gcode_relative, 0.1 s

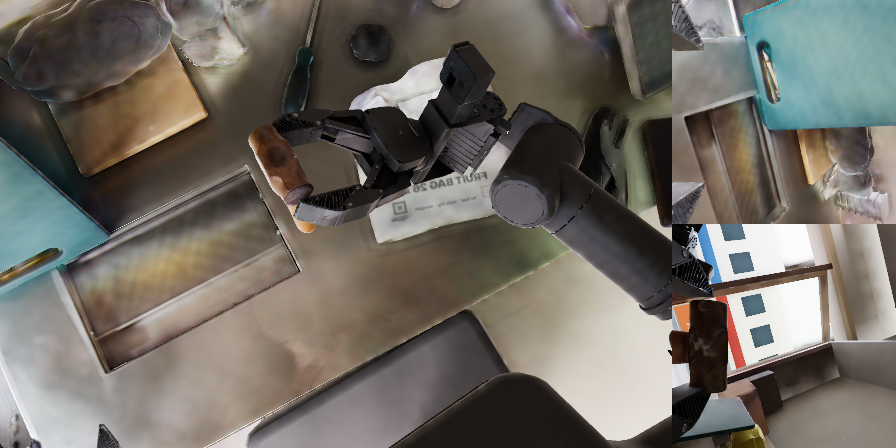R 371 -12 306, 10 89 44, 96 2 -27, 78. L 262 327 169, 77 -23 -60, -29 -96 0, 108. Camera 202 11 944, 15 -8 -99, -46 -89 0

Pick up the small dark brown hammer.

T1 G91 G1 X0.0 Y0.0 Z0.0 A0.0 B0.0 C0.0 S37.3
